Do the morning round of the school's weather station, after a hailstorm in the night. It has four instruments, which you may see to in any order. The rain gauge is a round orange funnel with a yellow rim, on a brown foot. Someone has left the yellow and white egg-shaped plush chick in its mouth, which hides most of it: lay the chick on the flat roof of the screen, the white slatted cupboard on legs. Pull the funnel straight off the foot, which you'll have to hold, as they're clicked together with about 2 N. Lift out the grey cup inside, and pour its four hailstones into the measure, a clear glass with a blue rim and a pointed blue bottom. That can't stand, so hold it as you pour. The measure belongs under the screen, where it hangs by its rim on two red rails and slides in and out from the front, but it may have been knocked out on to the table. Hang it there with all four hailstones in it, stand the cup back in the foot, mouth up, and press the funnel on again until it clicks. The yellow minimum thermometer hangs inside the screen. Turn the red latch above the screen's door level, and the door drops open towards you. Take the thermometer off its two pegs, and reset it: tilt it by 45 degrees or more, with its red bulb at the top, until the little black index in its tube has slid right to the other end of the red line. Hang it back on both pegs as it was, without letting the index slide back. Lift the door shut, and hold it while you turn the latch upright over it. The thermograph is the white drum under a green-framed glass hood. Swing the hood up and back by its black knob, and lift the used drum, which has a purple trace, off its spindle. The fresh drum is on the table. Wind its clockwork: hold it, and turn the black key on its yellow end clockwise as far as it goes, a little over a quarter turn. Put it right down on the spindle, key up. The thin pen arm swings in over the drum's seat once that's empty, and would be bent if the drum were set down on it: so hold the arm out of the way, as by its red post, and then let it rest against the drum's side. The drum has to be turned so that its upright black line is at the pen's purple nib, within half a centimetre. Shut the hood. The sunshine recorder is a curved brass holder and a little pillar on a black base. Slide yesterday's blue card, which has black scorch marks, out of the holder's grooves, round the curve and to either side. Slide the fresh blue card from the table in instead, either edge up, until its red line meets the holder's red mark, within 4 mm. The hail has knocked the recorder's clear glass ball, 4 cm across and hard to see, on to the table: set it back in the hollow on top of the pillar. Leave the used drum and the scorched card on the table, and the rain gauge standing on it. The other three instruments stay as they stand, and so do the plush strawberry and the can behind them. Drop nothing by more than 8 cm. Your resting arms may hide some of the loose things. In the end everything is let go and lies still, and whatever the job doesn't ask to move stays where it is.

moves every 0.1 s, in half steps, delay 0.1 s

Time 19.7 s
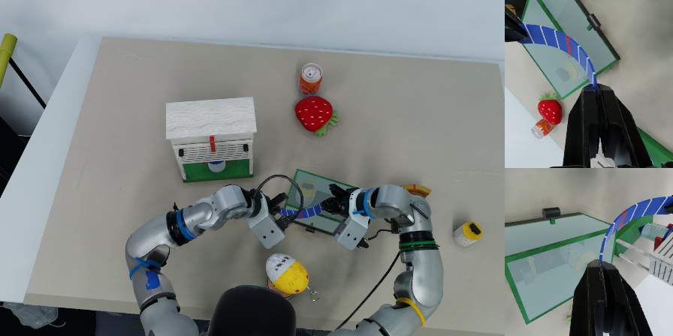C564 R536729334443578525424438521002e572702285 L512727332554581523427559464002e447708306

hold
hold
L503500499500500500523
L503500499500500500523
L503500499500500500515
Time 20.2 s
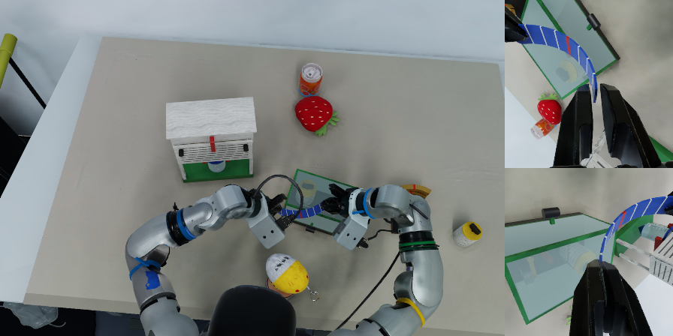C564 R536729334443578525424438521002e572702285 L512727332554581523427559464015e447708306

hold
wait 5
L496496499
L493490497
L478470490
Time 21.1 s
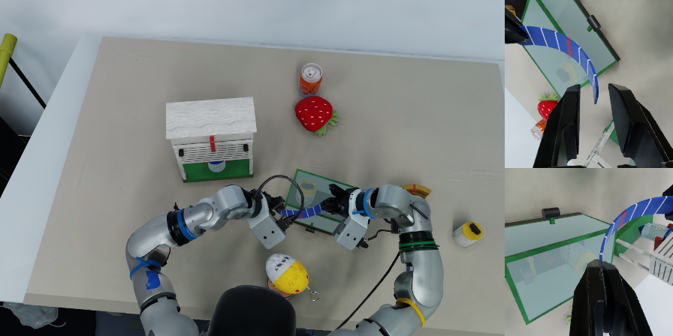C564 R536729334443578525424438521002e572702285 L512727332554581523427558464023e447707306

L467452485496500499500
R509496499494508504500 L473466471474500495500e473468492
R518492496488516508500 L486490456452500493500e482478496
R533484493478534519500 L496512449434500493540
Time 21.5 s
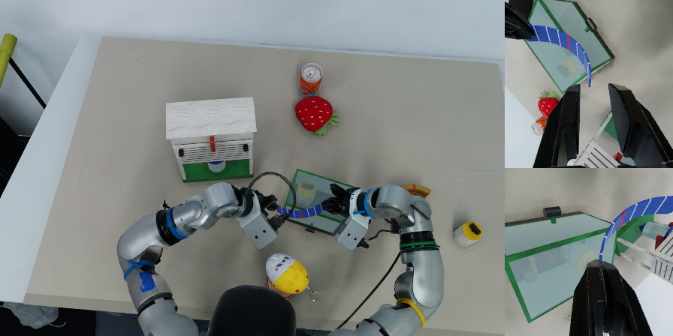C564 R537728334443578525425438524002e573702284 L508721329555582518427557461023e444704305

R543480488471546527500e526480460 L501522447428498492540
R548484486467552532500e528480455 L500522449426498492540
R545490487465554536500 L501520447424498491526
R543498488464554538500 L500516449425498489514e495510496
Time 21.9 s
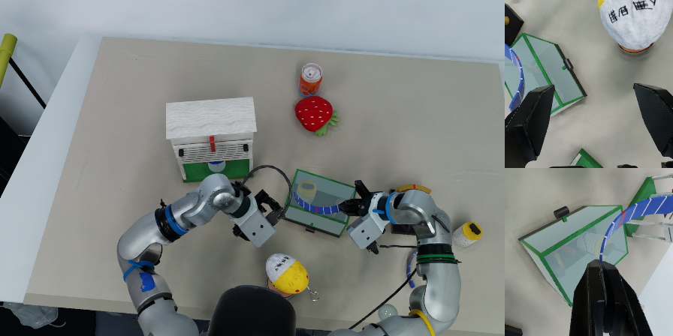C564 R546726332440575529444435552002e577699277 L508725319558580484429539441072e444705305

R549502489464554538500 L500514449427498490505e493510495
R548508490465554536500 L498516448426500492500
R550514491465556536500 L502516449427500490500
R553522490466556534500 L500512460443500493500
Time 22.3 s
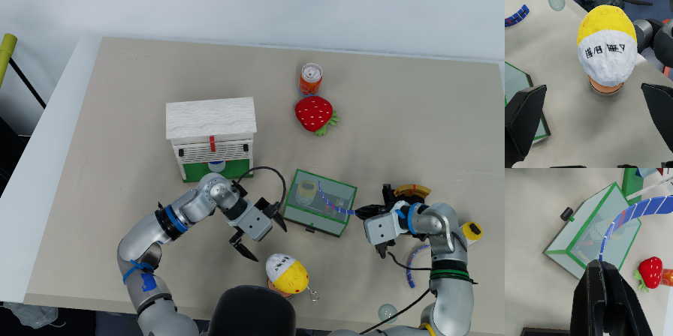C564 R555727330437569535479441578002e580699270 L508728311562564453431514429081e444708304

R555528491466556534500 L500506472457498495500
R555536491468556535500 L500502487477498498500
R557542491468558535500 L500502494488498498500e496488500
R560550493466560534500 Le493480502
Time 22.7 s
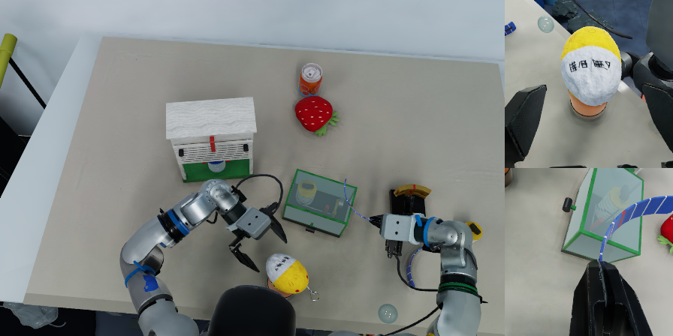C564 R564733328437565542516458590002e581699265 L508729306563550441432500427081e444712304

R562556493466560534500
R563566492466560534500
R562576489466558534500
R558568494472548528500
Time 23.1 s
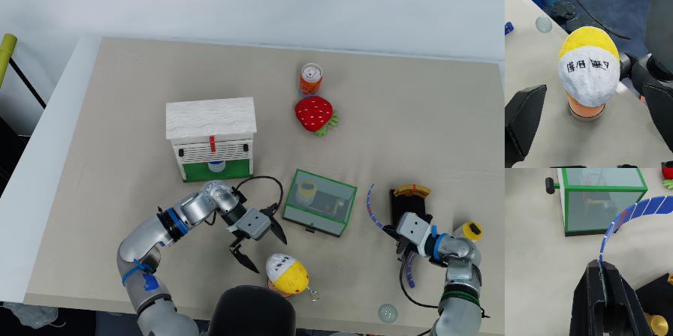C564 R574744326440563550552483584002e581702264 L508730306563550440432499427081e444710304

R552558498477540521500
R540536500488524510500 Le497484501
R530520500492512504500 Le497482503
R517508500
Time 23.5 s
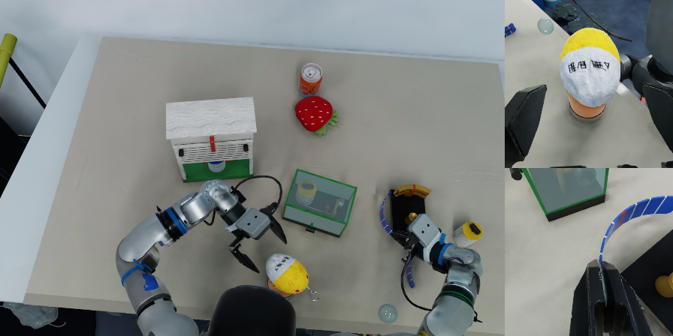C564 R581753326443562554569499573002e580708267 L508729306564549441432499426081e443709304

R510504497
R507506494
R502504494
R502504494
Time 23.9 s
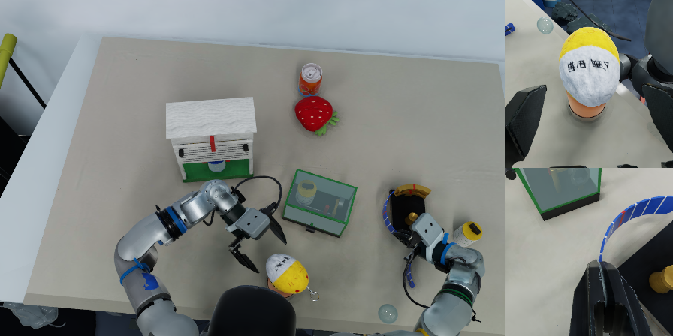C564 R582753327444562555570499572002e580709268 L508729306564549440432499427081e443708304

R502504494
R504504495
R506504496
R503502497
